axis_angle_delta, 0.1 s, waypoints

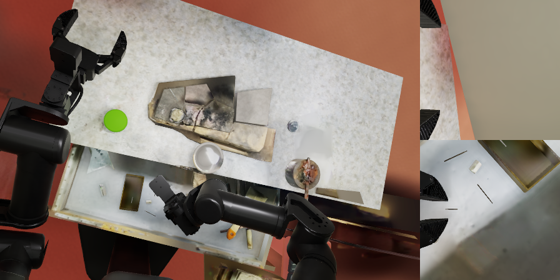R 139 -87 -183, 0 0 -100, 78 -62 0, 25. L 581 231 102, 95 -13 -29, -15 -99 -4, 105. Camera 297 73 860, 8 -22 -97, 22 -95 23

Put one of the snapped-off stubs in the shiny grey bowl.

right position: 0.1 0.3 -0.4; rotation: 0.26 -0.48 0.84 0.3; gripper: 2.2
